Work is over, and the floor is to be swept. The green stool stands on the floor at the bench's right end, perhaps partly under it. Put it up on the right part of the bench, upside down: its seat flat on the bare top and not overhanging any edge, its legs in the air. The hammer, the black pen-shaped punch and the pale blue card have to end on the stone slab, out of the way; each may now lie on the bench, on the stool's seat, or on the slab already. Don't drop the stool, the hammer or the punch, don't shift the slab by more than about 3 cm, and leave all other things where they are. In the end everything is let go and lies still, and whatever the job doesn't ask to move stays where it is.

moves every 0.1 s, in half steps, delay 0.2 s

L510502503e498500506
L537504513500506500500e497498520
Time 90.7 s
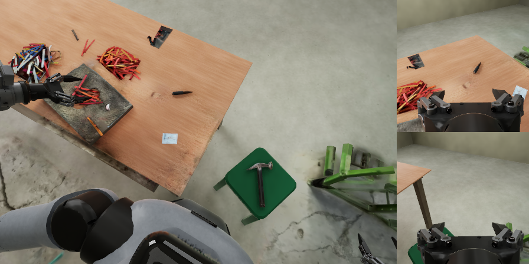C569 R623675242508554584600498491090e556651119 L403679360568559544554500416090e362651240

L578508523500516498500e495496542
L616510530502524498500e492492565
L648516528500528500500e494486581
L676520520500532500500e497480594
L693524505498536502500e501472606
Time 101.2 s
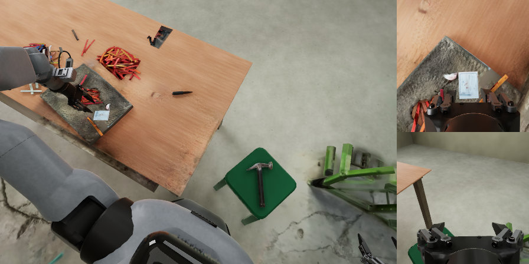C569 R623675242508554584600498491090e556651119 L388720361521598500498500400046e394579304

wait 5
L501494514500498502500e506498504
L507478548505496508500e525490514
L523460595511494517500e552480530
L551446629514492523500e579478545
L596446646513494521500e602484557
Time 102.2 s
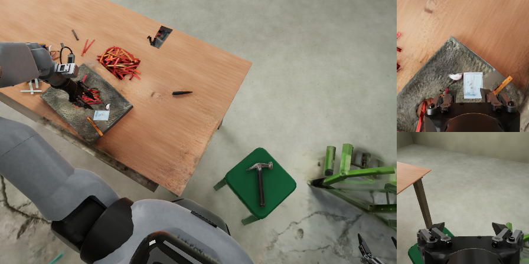C569 R623675242508554584600498491090e556651119 L390717367517599502502502400045e399578306

L644462640511496519500e621496564
L690490615507498516500e633512567
L732522578501500508500e637530565
L751552533494500502500e634546559
L746574489488500501500e624556550
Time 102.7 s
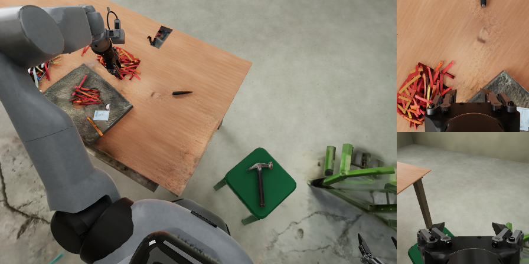C569 R623675242508554584600498491090e556651119 L423707399499599512508512401045e426576319

L718578459484502499500e605558537
L667568448486502497500e578552527
L600544465490500497500e545534515
L539520487e517516507
L506504504
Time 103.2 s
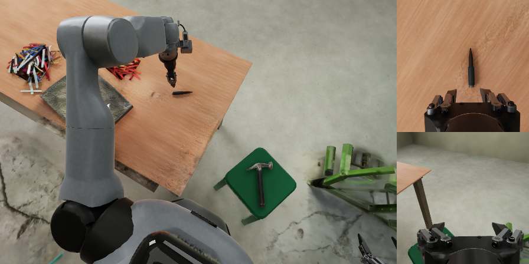C569 R623675242508554584600498491090e556651119 L475723393500600501509501400045e452587329

hold
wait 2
L504528502
L506554502
L506562498
L504554500502502500500
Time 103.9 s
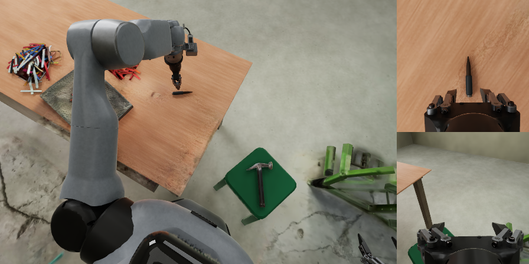C569 R623675242508554584600498491090e556651119 L478727393500600500509500400045e454591331

L504542502
L504536498
L504526502
L502520502
L502510504500500500460
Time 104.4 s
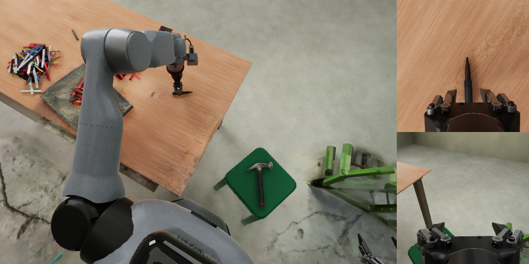C569 R623675242508554584600498491090e556651119 L478739392500600500509500400045e456599333

L502504502500500500460
L504502502500500500467
L502502500500500500486
L502500500500500500485
L502500500500500500485
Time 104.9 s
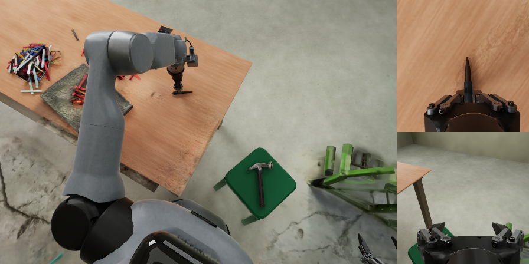C569 R623675242508554584600498491090e556651119 L479740393500600500509500400015e456600334

L502474500
L502446500
L502418504
L502408502
L502442502
L502480502
L496502496
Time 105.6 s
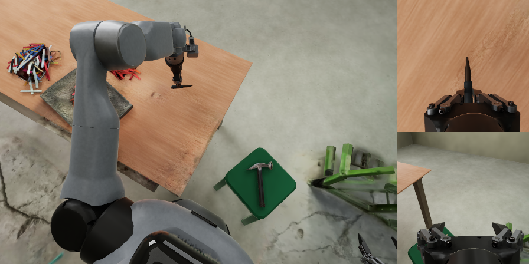C569 R623675242508554584600498491090e556651119 L479725393500600500509500400015e454591331

L498502498
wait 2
L486500505502502500490e492496499
L452494523508508501490e476492498
L403484547512516505490e454484495
L364476556515524507490e435480492
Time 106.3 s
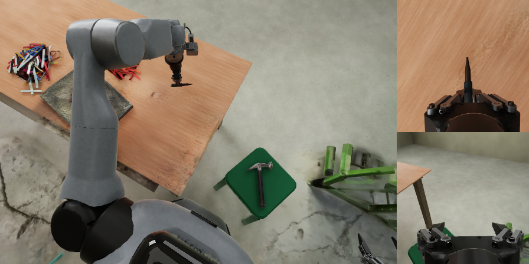C569 R623675242508554584600498491090e556651119 L477724394500600502507502400015e452589330

L337474547514530505490e421478487
L321480526510534505490e411478482
L317490495502534506490e406484480
L329502464496536504490e408490476
L345512439490534501490e412494474
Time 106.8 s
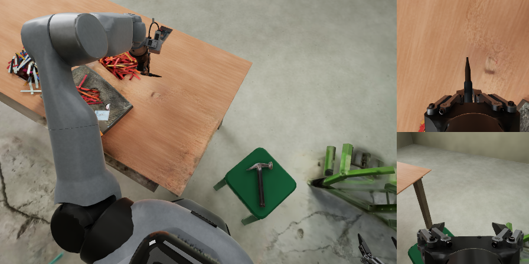C569 R623675242508554584600498491090e556651119 L439720404496599513479512403015e435585327

L370522419484530497490e420500475
L396524415484524497490e432504477
L429520427488518497490e448502480
L463512452492512495490e469502488
L489504481496504496490e488500495
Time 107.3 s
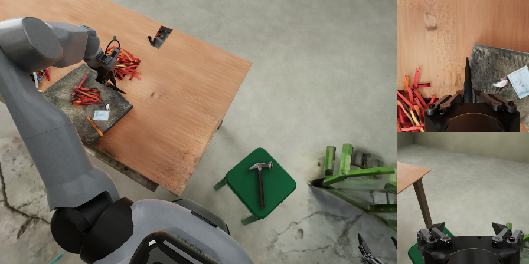C569 R623675242508554584600498491090e556651119 L404724387498600503452501412015e416585322

hold
L502496506
L502496506
L502498504
L502498504
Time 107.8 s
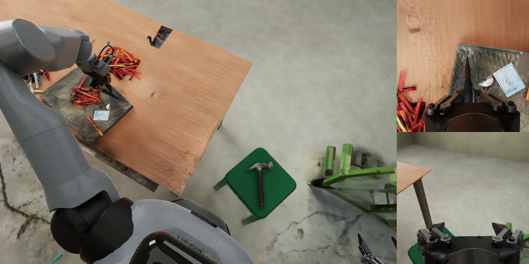C569 R623675242508554584600498491090e556651119 L401725383500600499449499414015e412585321

L502498504
L502498504
L502498504
L502498504
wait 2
L500518502
L500538502
L498544496
L498536496
L500528500
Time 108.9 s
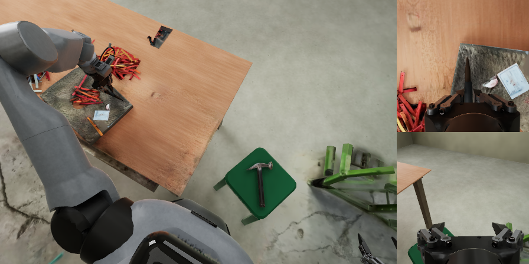C569 R623675242508554584600498491090e556651119 L401729384500600500449500414015e412588322

L500524500502500500490
L498514500502500500519
L498506496500500500519
L500504494498500500517
L500504494498500500505
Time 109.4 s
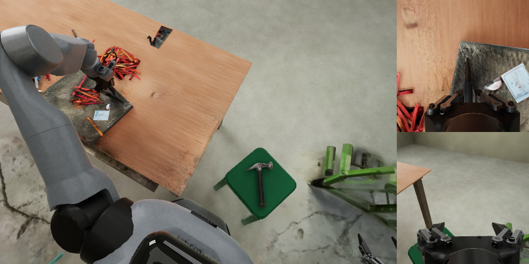C569 R623675242508554584600498491090e556651119 L401734384500600501449501414023e412591324

L500504496
L500502496
L500502496
L500502496
L500474496
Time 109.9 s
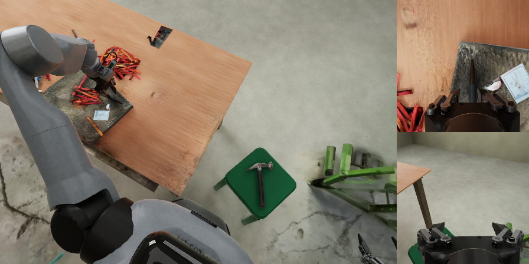C569 R623675242508554584600498491090e556651119 L401734384500600501449501414034e412591324

L500444496
L502420502502500500540
L502414500502500500540e485448461
L502448496500500500540e486470473
L502484498500500500526
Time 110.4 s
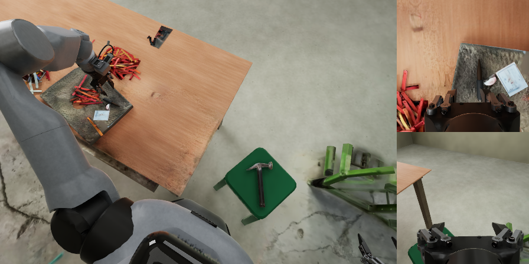C569 R623675242508554584600498491090e556651119 L401723384500600501449501414054e412585320

L499504492498500500515
L500504496498500500506
L498502496
hold
hold
